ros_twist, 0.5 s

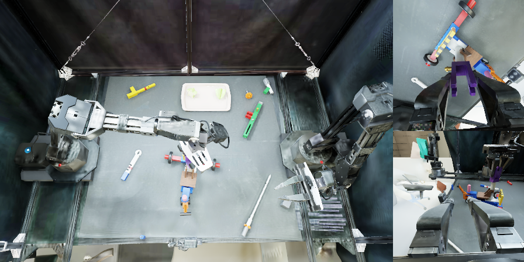R -178 -282 191, -18 98 5, 98 18 0, 20. L -62 -1 168, -2 3 -100, -86 -51 0, 34. Camera -319 -5 974, 41 -2 -91, -2 -100 2

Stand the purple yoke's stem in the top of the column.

right_twist: {linear: {x: 0.001, y: 0.000, z: 0.000}, angular: {x: 0.00, y: 0.00, z: 0.00}}
right_gripper: {position: 0.020}
left_twist: {linear: {x: 0.001, y: -0.002, z: 0.003}, angular: {x: 0.00, y: 0.00, z: 0.00}}
left_gripper: {position: 0.000}
